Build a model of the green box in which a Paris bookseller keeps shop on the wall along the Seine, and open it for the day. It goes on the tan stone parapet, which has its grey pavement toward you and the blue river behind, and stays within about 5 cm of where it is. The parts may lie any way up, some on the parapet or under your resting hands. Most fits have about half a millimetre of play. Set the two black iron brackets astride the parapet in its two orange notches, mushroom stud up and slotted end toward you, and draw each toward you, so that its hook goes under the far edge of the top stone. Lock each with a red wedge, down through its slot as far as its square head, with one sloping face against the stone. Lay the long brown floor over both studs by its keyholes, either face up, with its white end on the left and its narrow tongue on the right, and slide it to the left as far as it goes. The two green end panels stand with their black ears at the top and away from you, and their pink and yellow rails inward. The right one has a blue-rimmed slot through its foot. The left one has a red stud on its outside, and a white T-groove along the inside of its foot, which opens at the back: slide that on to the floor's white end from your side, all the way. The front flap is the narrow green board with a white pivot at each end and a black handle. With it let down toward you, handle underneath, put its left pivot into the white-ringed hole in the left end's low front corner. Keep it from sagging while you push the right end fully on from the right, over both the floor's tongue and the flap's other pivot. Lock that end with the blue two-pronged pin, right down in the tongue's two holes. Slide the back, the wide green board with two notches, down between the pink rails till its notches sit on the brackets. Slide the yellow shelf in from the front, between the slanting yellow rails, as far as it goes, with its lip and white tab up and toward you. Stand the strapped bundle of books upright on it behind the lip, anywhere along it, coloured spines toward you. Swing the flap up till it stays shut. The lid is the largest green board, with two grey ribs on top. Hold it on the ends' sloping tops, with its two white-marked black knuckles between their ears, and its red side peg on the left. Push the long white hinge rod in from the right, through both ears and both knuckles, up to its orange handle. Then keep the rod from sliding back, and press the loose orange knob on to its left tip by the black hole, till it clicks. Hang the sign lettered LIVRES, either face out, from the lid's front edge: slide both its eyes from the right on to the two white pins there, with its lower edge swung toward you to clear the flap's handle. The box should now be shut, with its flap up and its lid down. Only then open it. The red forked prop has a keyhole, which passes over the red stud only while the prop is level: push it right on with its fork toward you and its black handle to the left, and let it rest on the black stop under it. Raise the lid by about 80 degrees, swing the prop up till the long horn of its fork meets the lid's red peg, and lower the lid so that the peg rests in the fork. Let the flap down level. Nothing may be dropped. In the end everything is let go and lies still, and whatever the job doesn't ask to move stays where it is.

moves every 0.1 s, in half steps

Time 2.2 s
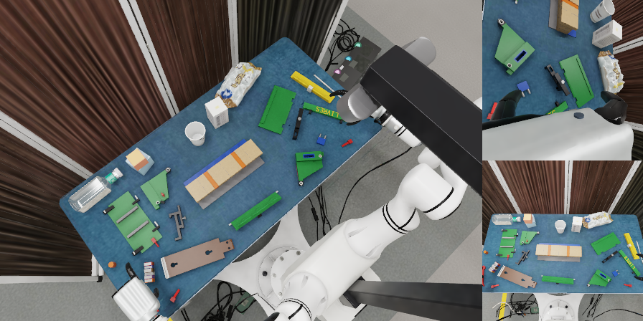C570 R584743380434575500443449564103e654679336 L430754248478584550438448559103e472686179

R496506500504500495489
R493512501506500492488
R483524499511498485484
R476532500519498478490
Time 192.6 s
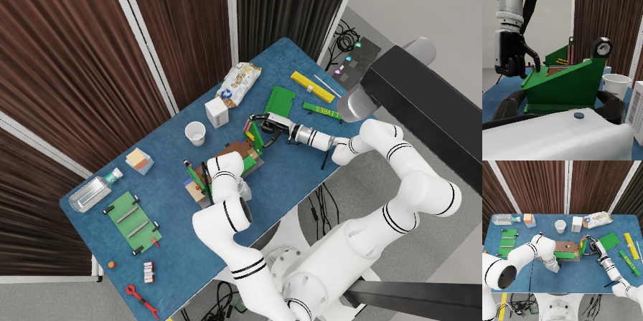C570 R516771369419496442442499581094e604716344 L489778328463557573532582452007e496665276

R502532481498494490490
R502532481498494490490
R502530481498496490490 L500500500499502502499
R502530481498496490490
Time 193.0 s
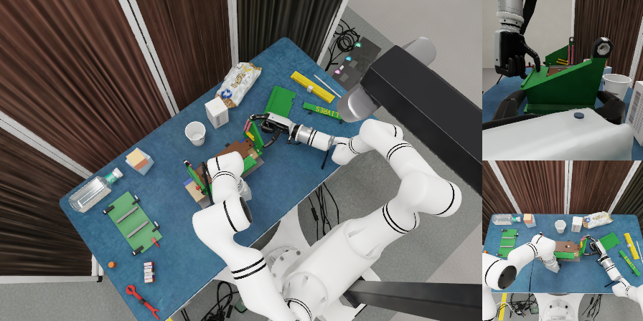C570 R516771369419496442442499581094e604716344 L489778328463557573532582452007e496665276

R502530481498496490490
R502532481498494490490
R502532481498494490490
R502530481498496490490
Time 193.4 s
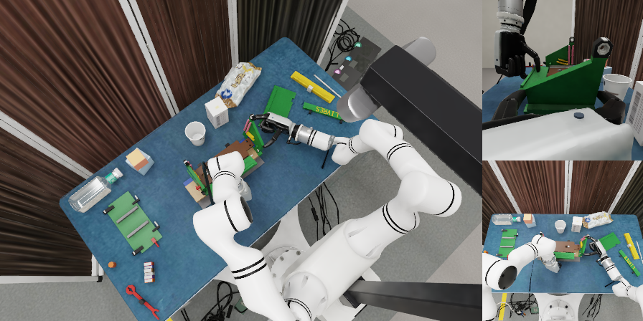C570 R516771369419496441441499581094e604716343 L489778328463557573532582452007e496665276

R502530481498496490490
R502530481498496490490
R502532481498496490490
R502532481498494490490
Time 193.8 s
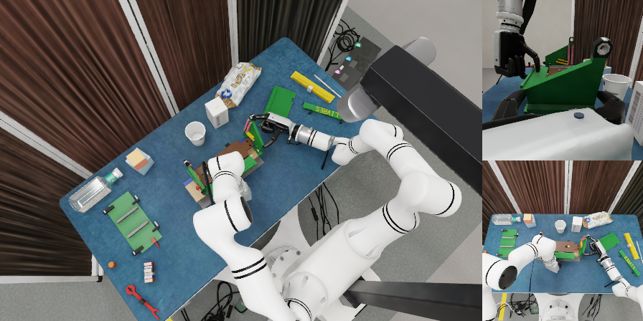C570 R516771369419496442442499581094e604716343 L489778328463557573532582452007e496665277

R501532480498494490490
R500532478496496489490
R500500500500500500490
hold
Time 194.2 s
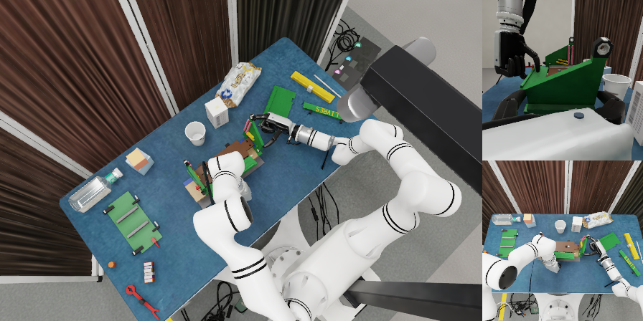C570 R516771369419496442442498581094e604716343 L489778328463557573531582452007e496665277

R501502498
R502504496
R502504496
R501504498
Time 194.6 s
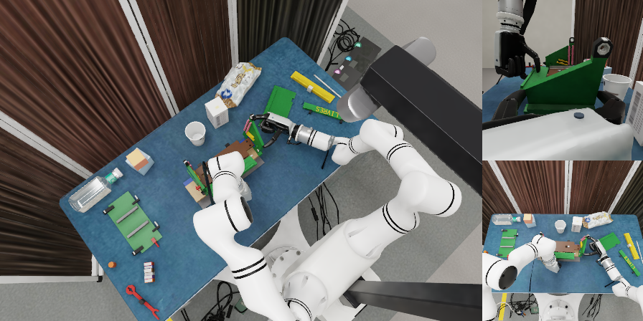C570 R516771369419496441441498581094e604716343 L489778328463557573531582452007e496665277

R501504498
R504504500
R509504504
R507504503
R505502504
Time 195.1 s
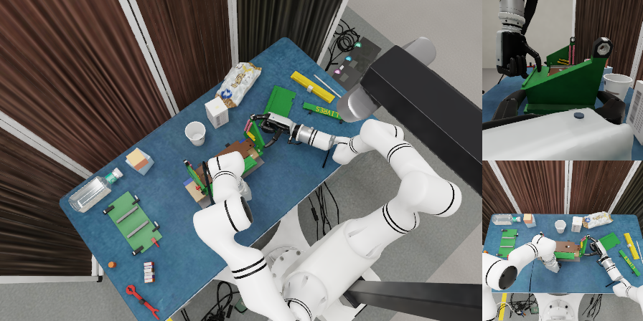C570 R516771369419496441441499581094e605716343 L489778328463557573531582452007e496665277

R503502504
hold
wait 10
R499500497
R499502497
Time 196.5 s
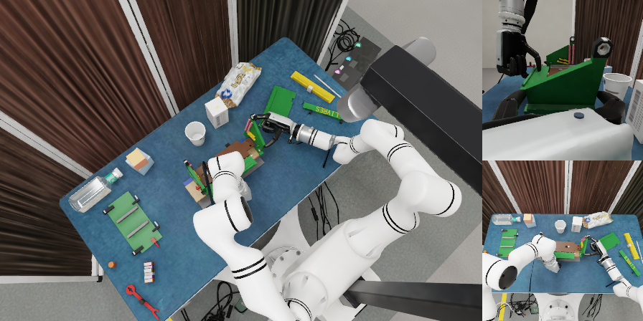C570 R517772369419496441441499581094e605716343 L489778328463557573531582452007e496665277

R495502496
R495502493
R500500500
hold
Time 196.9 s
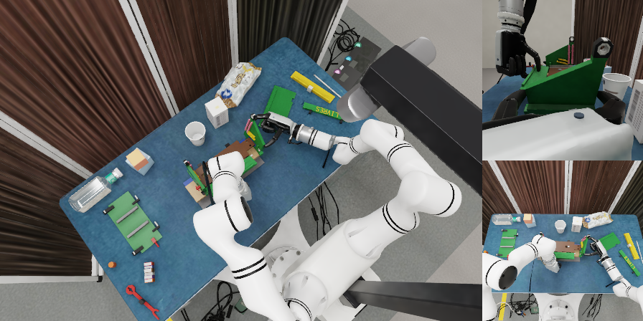C570 R517772369419496442442499581094e605716343 L489778328463557573531582452007e496665277

R501498498
R497494496
R496490498
R496490498
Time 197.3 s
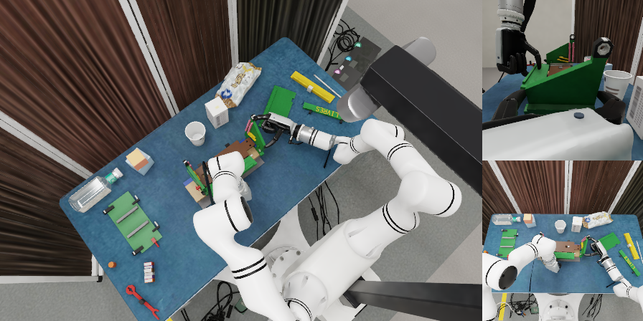C570 R517773369419497441441500581094e605716344 L489778328463557573531582452007e496665277

R496490498
R501492503
R505494507
R504496506
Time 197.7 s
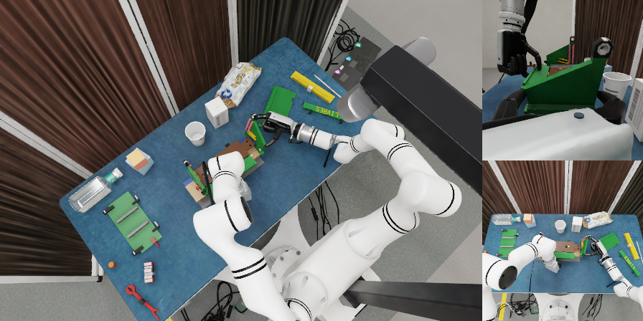C570 R517772370419496441441499581094e605716344 L489778328463557573531582452007e496665277

hold
hold
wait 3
L500502500499500502499
hold
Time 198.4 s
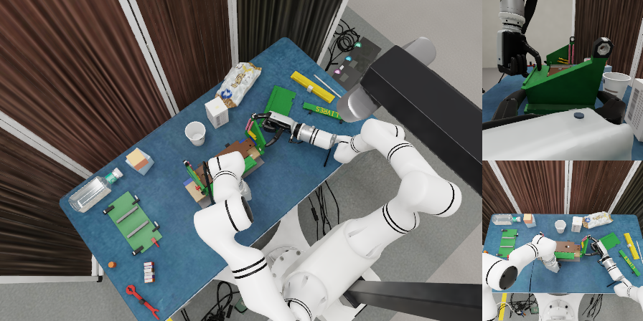C570 R518772370419496441441499581094e605716344 L489778328463557573531582452007e496665277

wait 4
R501502498
R499502497
R497502496
R494502495
R494502495
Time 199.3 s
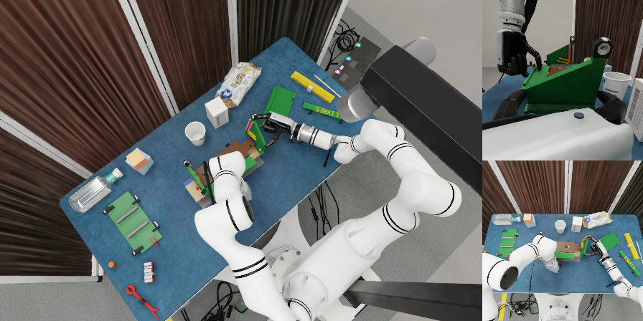C570 R517772370419497441441499581094e605716343 L489778328463557573531582451007e497665277

R493502492
R492502494
R492502494
R493502492
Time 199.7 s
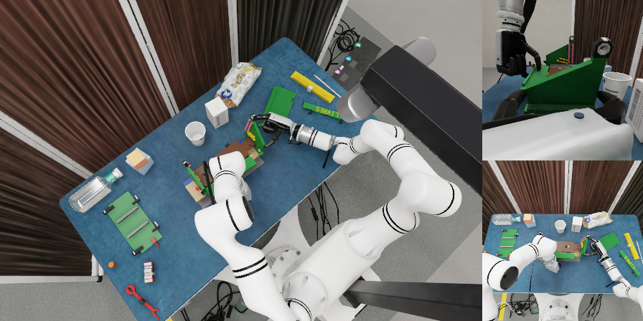C570 R517772369419496442442499581094e605716343 L489778328463557573531582451007e497665277

R500500500
hold
hold
hold
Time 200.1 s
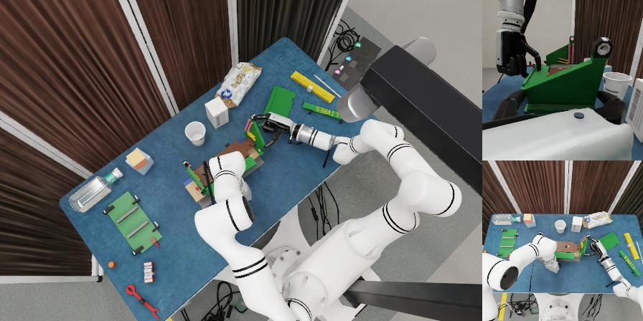C570 R517772369419496441441499581094e605716343 L489778328463557573531582451007e497665277

hold
R502500501
R506500505
R506502505
R505502504
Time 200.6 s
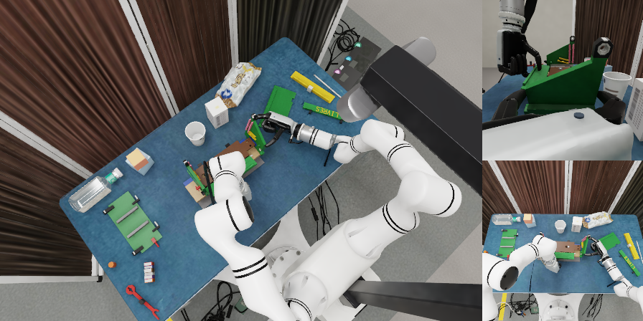C570 R517772370419496441441499581094e605716343 L489778328463557573531582451007e497665277

hold
hold
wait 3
L499500502
L499500502501498498499
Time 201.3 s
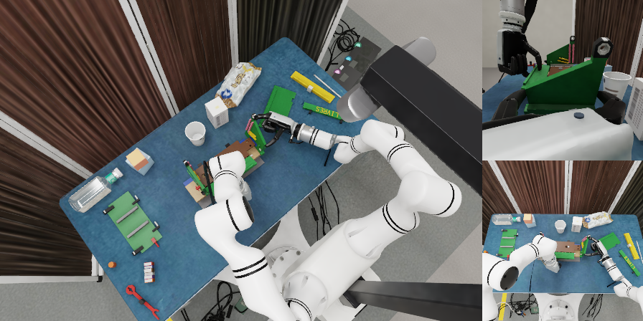C570 R518772370419496441441499581094e605716343 L489778328463557573531582451007e497665277

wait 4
R498500499
R496500498
R495500496
R495502496
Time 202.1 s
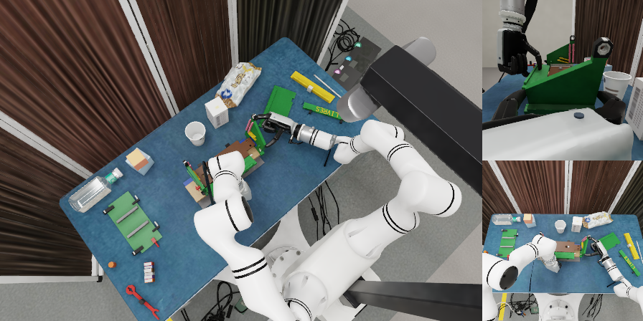C570 R517772369419496441441499581094e605716343 L489778328463557573532582452007e496665277

R494502495
R494500495
R494500495
R492502494
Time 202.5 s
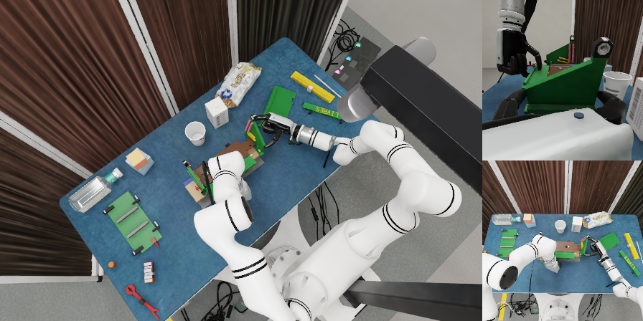C570 R517773369419496442442499581094e605717343 L489778328463557573532582452007e496665277

R491502491501500498490
R500500500500500500490
R500500500500500500490
hold
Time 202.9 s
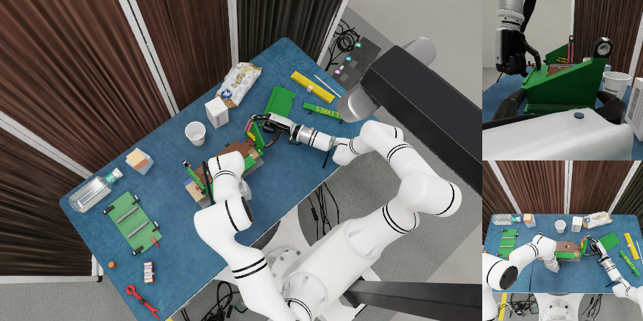C570 R517772369418496442442498582094e605717343 L489778328463557573532582452007e496665277

hold
hold
hold
R504500502
R506500505
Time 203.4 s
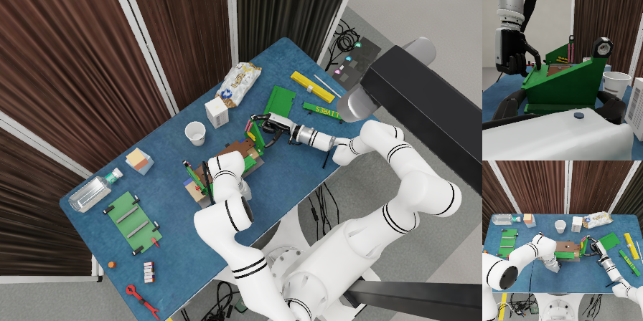C570 R517772369419496442442499582094e605717343 L489778328463557573532582452007e496665277

R506500505
R503500504
hold
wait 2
L501500498500502500499
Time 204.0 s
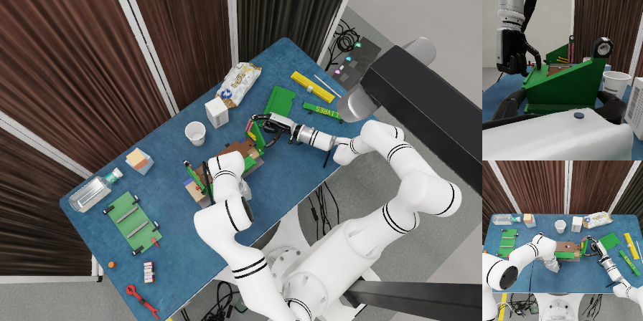C570 R517773369419497442442499581094e605717343 L489778328463557573532582452007e496665277

hold
L501498498501504498499
hold
hold
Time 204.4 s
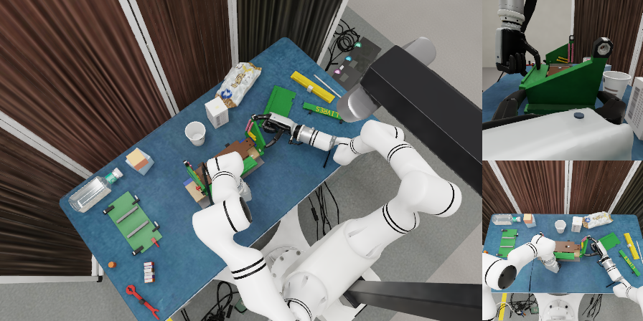C570 R517773369419497442442499581094e605717343 L489778328465558574532582452007e496665276

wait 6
R498500499
R497502496
R496502494
R495502493
R493502492
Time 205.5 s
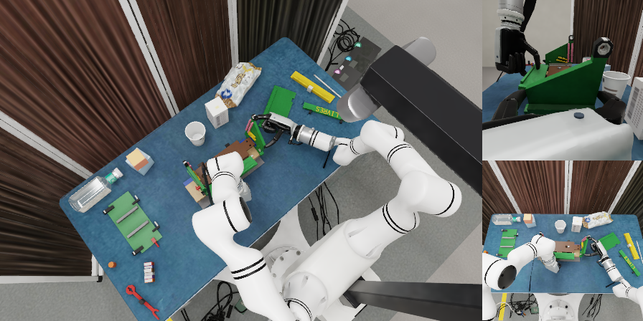C570 R517773370418497442442498582094e605717343 L489778328465557574531582452007e496665276

R491504491
R500500500
R500500500
hold
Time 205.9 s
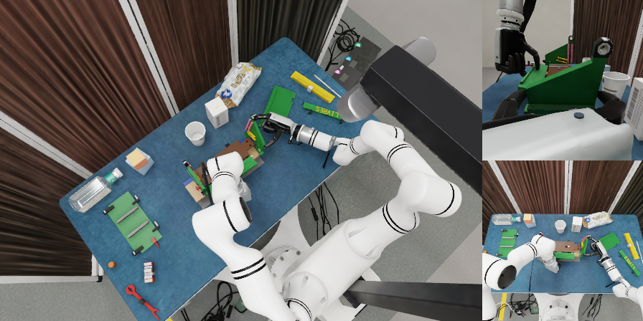C570 R517772370418497442442498582094e605717343 L489778328465557574531582452007e496665276

hold
hold
R502500501
R505500504
R505500504
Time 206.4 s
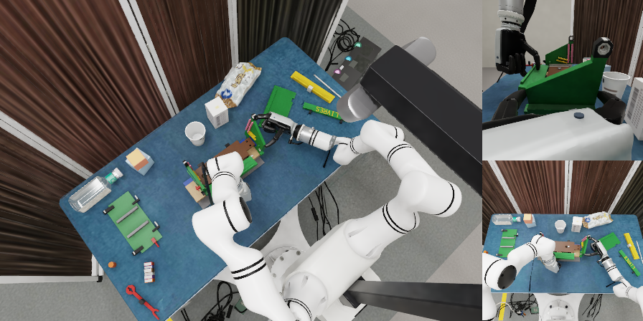C570 R517772370419496442442499582094e605717343 L489778328465557574531582452007e496665276

R504502502
hold
hold
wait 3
L499500502501498498499
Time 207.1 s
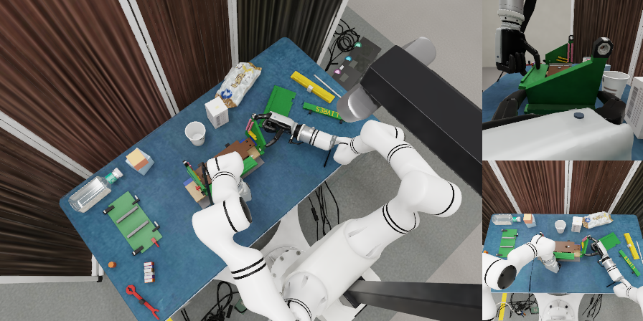C570 R518773370418497442442499582094e605717343 L489778328465557574531582452007e495665276

L499498502
L499498502504498497499
Le484500492
Le487502494
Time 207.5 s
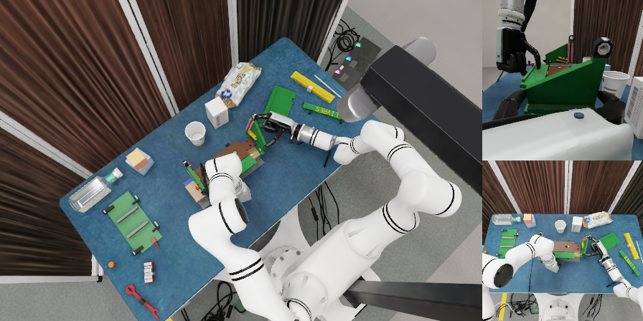C570 R518773370418497442442499582094e605717343 L489778328465557575533582453007e494665275

hold
hold
hold
hold
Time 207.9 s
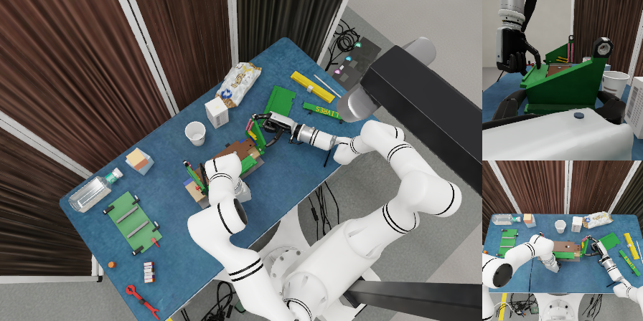C570 R518773370418497442442499582094e605717343 L489778328465557575533582453007e493665275

R498500499
hold
R497500496
R495500496
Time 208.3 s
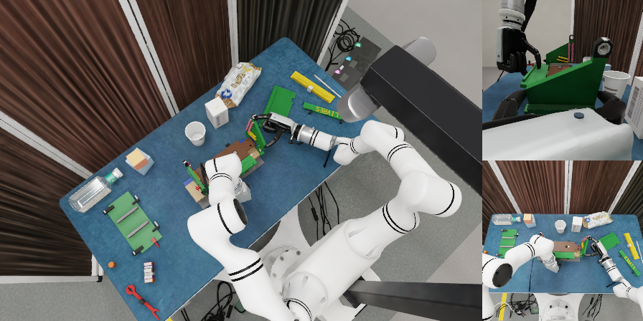C570 R518773370419497442442499582094e605717343 L489778328465557575533582453007e493665275

R494500495
R492502494
R493502492
R493504492
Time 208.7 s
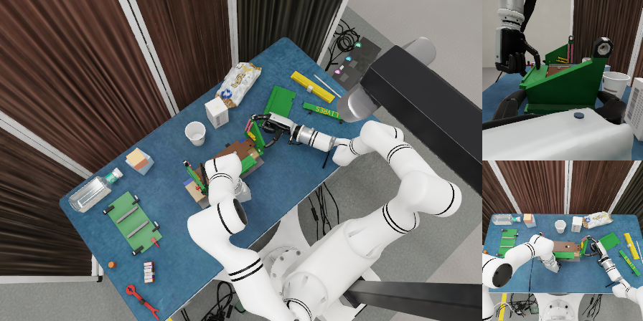C570 R517772369418496443443498582094e605717343 L489778328465557575533582453006e493665275

R500500500
R500500500500500500490
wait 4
R503500504
R506500505
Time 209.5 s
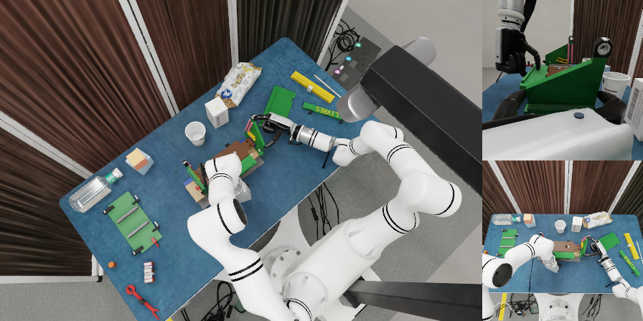C570 R517772369418496443443498582094e605717343 L489778328465557575533582453006e493665275

R506500505
R505500504
R503500504
hold
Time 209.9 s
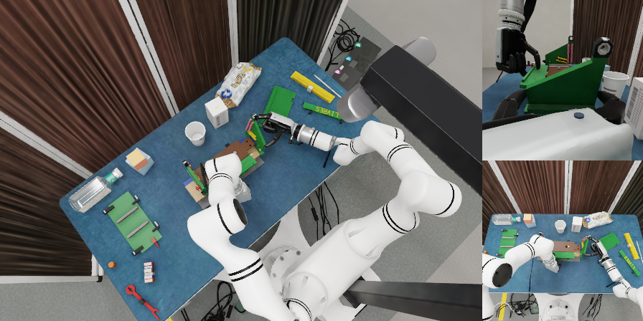C570 R518773370418496443443498582094e605717343 L489778328465557575533582453006e493665275

hold
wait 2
L500502500497500501499
L500502500496500503499
L500504500497502505499
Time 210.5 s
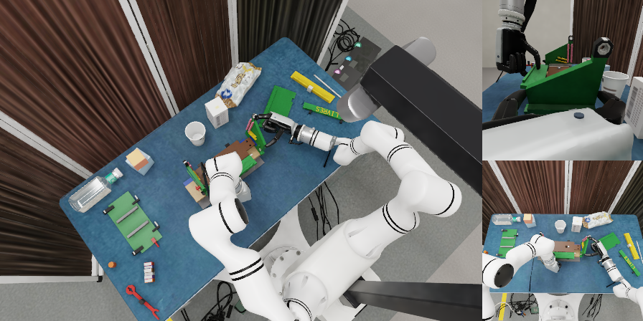C570 R518773370418496443443498582094e605717343 L489778328464557574532582452006e494665276

L502506501497502505499
L500504500
hold
hold
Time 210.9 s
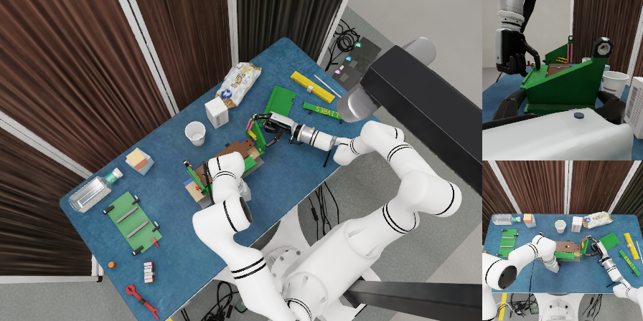C570 R518773370418496443443498582094e605717343 L489778328464557574531582452006e496665276

hold
R499500497
R497500496
R495502496
R495502497
R494502495
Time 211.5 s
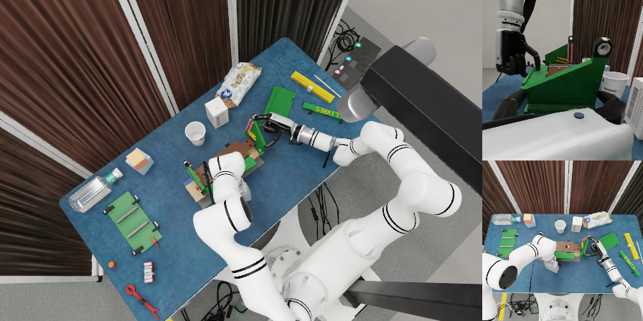C570 R518773370418496443443498582094e605717342 L489778328464557574530582451006e496666277

R493502492
R500500500
hold
hold
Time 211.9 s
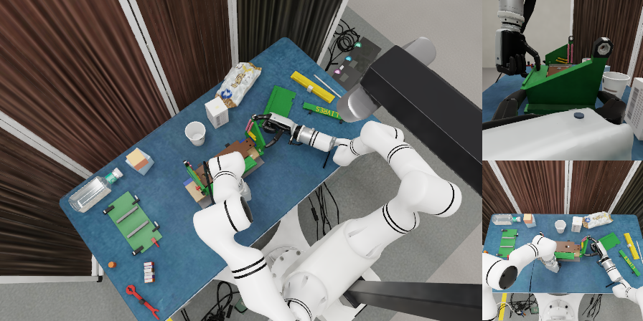C570 R518773369418496443443498582094e605717342 L489778328464557574530582451006e496666277

hold
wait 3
R501500503
R506500505
R505500504
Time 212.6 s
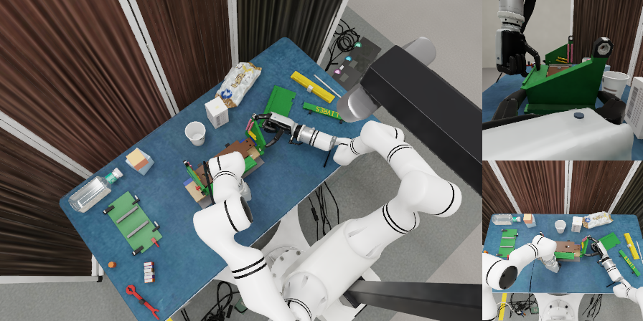C570 R518773370418496443443498582094e605717343 L489778328464557574530582451006e496666277

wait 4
L500498500
L500498500501500498499
L500496500504500495499
L500494500506500492499
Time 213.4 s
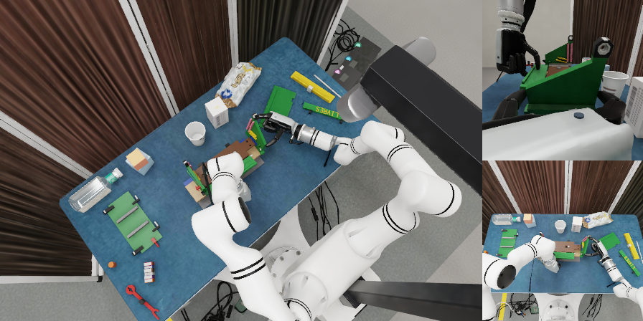C570 R518773370418496443443498582094e605717343 L489778328465557575531582452006e495665276

L500494500505500494499
L500496500
hold
Le486502493
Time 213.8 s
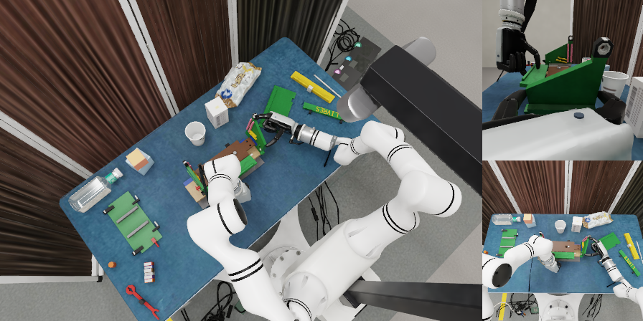C570 R518773370418496443443498582094e605717342 L489778328466556575533582454006e493664275

Le486502493
hold
hold
hold
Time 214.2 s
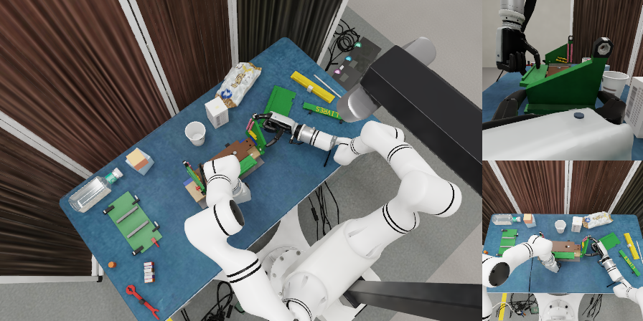C570 R518773370418496443443498582094e605717342 L489777328466556576533582454006e492665274

hold
R499500497
R497500496
R495502496
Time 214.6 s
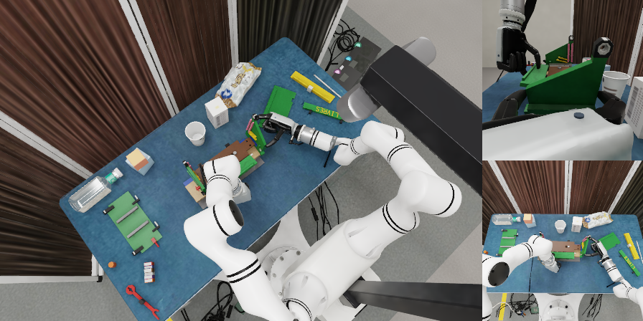C570 R518773370418496443443498582094e605717342 L489777328466556576533582454006e491665274

R495500496
R494502495
R492502494
R500500500
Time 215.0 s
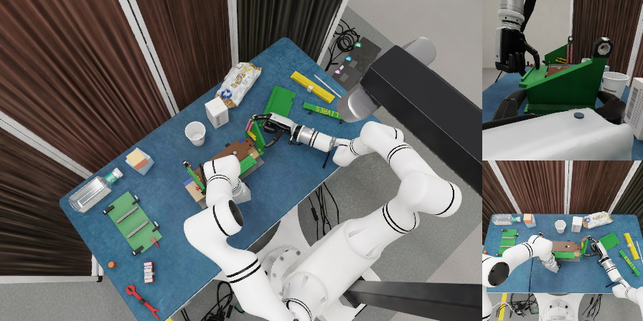C570 R517773370418496443443498582094e605717342 L489777328466556576533582454006e491665274

R500500500
hold
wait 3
R500500500
R501500503 L500502500499500502499
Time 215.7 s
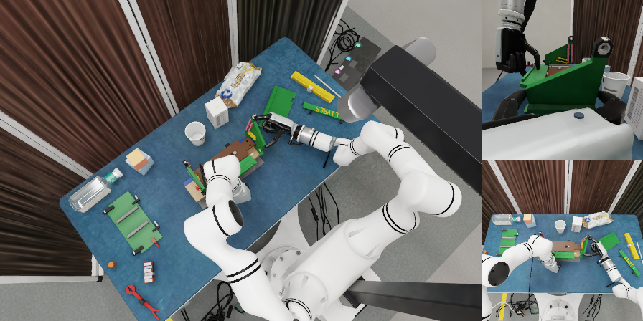C570 R518773370418496443443498582094e605717343 L489777328466556576533582454006e492665274

R503500504 L500504500496500505499
R505498504504500497490 L500506500496502505499
R501496503507496490490
R496494500509496486490
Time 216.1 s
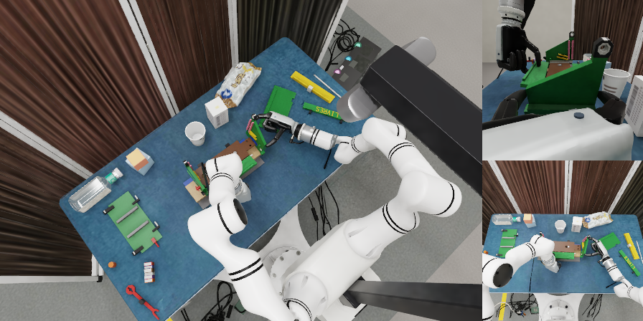C570 R518772370419502442442498581094e606714345 L489778328465557575532582452006e493665275

R492492498511494485490
R493494497509494486490
R493492501509494486490
R492494498510494485490
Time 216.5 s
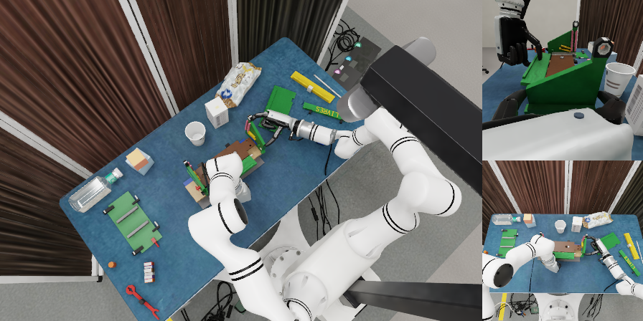C570 R517771370422516439438498578094e605707349 L489778328465557575531582452006e494665275

R494494499508496488490
R496496498503498493490
hold
hold
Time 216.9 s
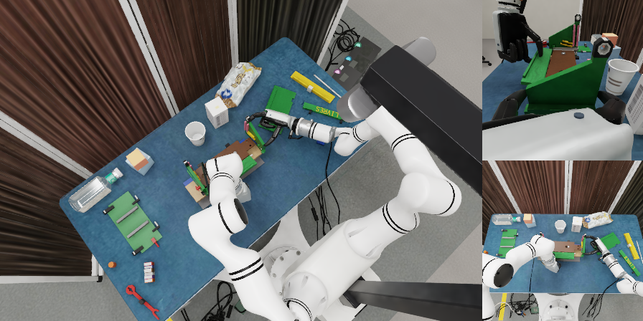C570 R516771370424521438437499577094e605703351 L489778328465557575531582452006e494665275

hold
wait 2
R498498499 L500498500
R499498497
R498498495 L500498500499500502499
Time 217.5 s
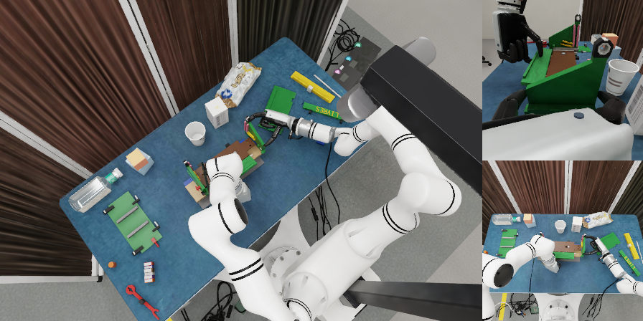C570 R516771369424521438437499577094e605703351 L489778328465557575531582452006e494665276

R497498496
R495498496
R495498497
R494498495
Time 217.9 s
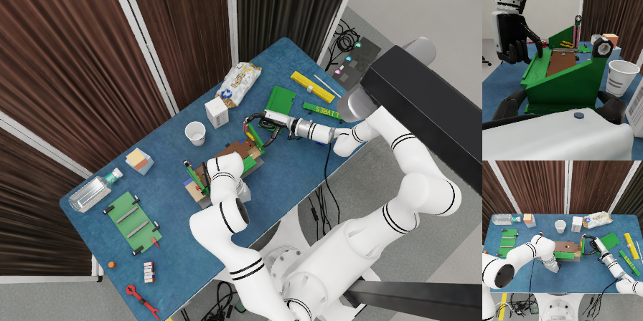C570 R515770369424521438437499577094e605702351 L489778328465557575531582452006e494665276

R494500495
R494500495
R495502496
R495500493
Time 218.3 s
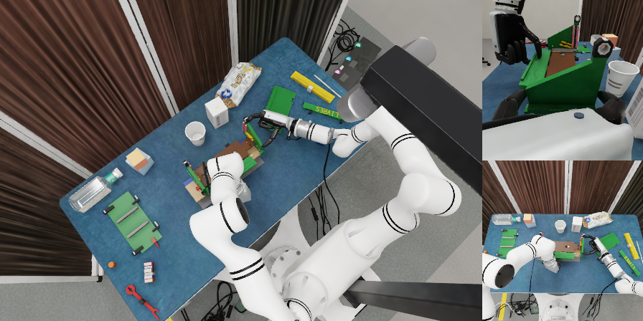C570 R514770369424521439437499578094e604702351 L489778328465557574531582452006e494665276

R500500500
hold
hold
hold
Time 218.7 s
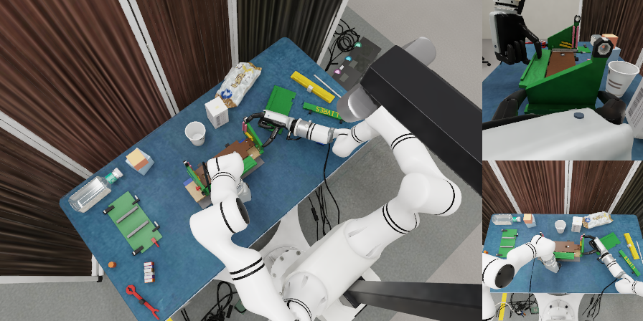C570 R514770369424521438437499577094e604702351 L489778328465557574531582452006e494665276

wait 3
R501502498
R504504497501500498490
R502504496
R500504496
R498504495
